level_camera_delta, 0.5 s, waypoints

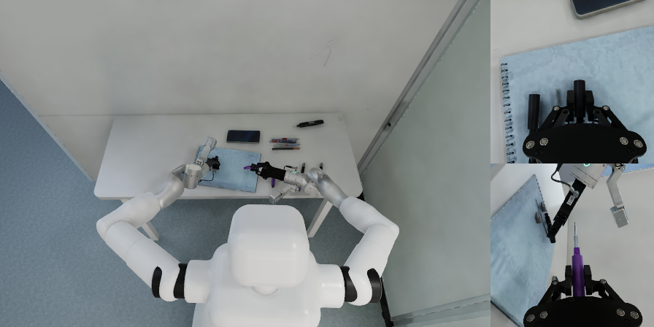R 47 1072 666, -94 6 33, -2 -99 14, 14. L -130 1144 748, 26 64 72, 94 1 -35, 13. Camera 1179, 1 84 54, 100 -1 0

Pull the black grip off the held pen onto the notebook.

R500500500500500500486 L504511500500498499487
